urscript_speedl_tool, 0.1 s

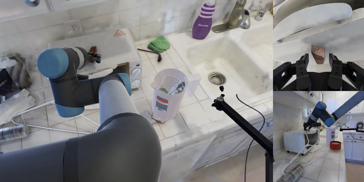R -181 584 586, 13 65 75, -98 0 17, 46. Camera 812, 0 81 58, 100 0 0

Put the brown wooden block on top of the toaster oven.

speedl(in_tool([-0.005, 0.000, -0.017, 0.00, 0.00, 0.00]), a=5)
rq_move(117)
